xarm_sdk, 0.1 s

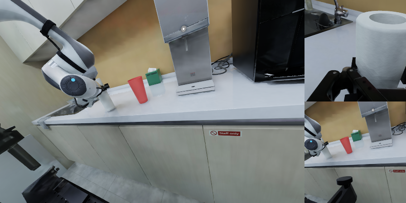R 545 160 144, 72 65 -23, 67 -74 0, 63. Camera 111 -437 222, 80 47 -37, 37 -87 -31
arm.set_servo_cartesian([544.8, 159.6, 144.4, -178.8, -76.5, 41.1])
arm.set_gripper_position(611)

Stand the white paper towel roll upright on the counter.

arm.set_servo_cartesian([546.1, 159.1, 139.7, -179.3, -76.8, 41.4])
arm.set_gripper_position(472)
